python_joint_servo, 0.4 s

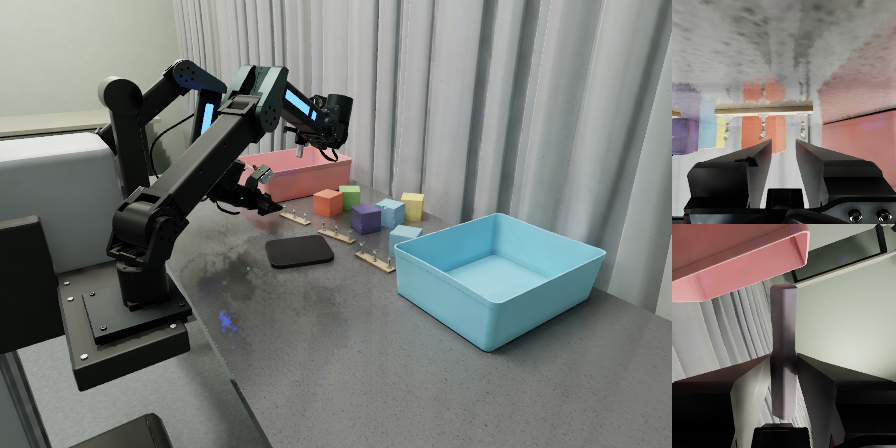R joints 28 153 125 7 -56 -1, 513 184 233, 8 98 -19, -94 14 30, 20. L joints -12 142 37 79 -12 -6, 430 201 43, 89 3 -45, -3 100 1, 22. Camera -80 -836 470, 52 76 -39, 82 -57 -1
right.servo_j([0.484, 2.664, 2.190, 0.127, -0.970, -0.012])
right.gripper.move(0.020)
left.servo_j([-0.201, 2.485, 0.646, 1.376, -0.218, -0.098])
left.gripper.move(0.022)

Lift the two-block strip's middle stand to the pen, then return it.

right.gripper.move(0.000)
left.servo_j([-0.269, 2.504, 0.740, 1.293, -0.277, -0.137])
left.gripper.move(0.023)
